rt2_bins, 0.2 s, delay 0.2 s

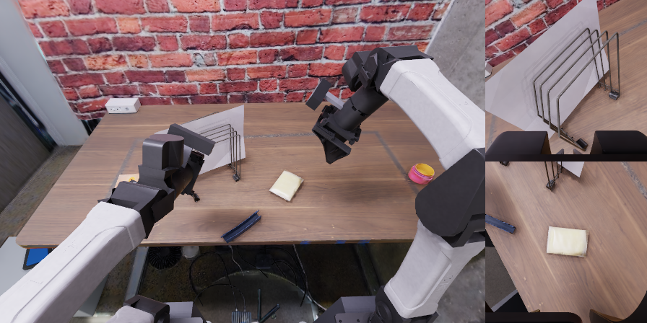R 352 -189 214, 20 35 -91, 87 -50 0, 59. L 315 198 180, 86 -8 -50, -29 -90 -34, 11. Camera -73 53 630, 70 -1 -72, -2 -100 -1

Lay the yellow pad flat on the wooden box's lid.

0 128 128 128 128 128 128 54 128 109 124 139 124 118 216
